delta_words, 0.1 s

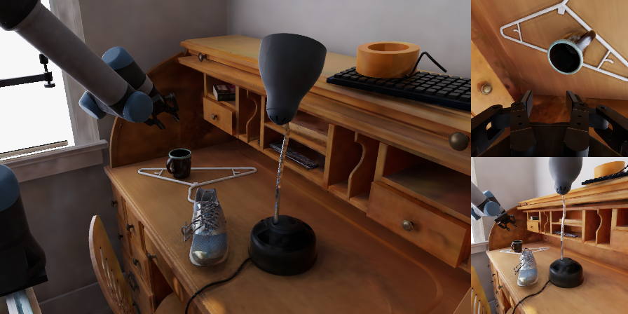R -218 414 1213, 37 79 49, -88 47 -10, 44. Camera 622, 0 41 91, 100 0 0

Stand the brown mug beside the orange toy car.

R right 6 down 42 away 15 tipnear 10 cw 4 tipleft 11 open 1
